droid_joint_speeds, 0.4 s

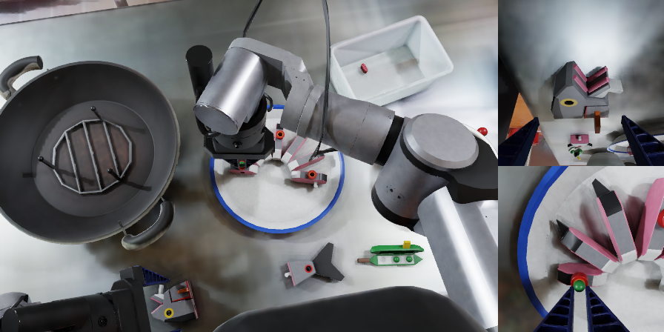R joints -81 -21 63 -61 -74 87 -24, 411 -20 56, 0 0 -100, -18 -98 0, 14. L joints -37 92 -78 -139 62 24 -68, 171 153 48, 6 -50 -87, 99 10 1, 87. Camera 155 11 838, 30 -5 -95, -17 -99 0

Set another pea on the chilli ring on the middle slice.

[0.00, -0.01, 0.00, -0.02, 0.00, 0.00, 0.00, 0.80, 0.00, 0.00, 0.00, 0.00, 0.00, 0.00, 0.00, 0.15]
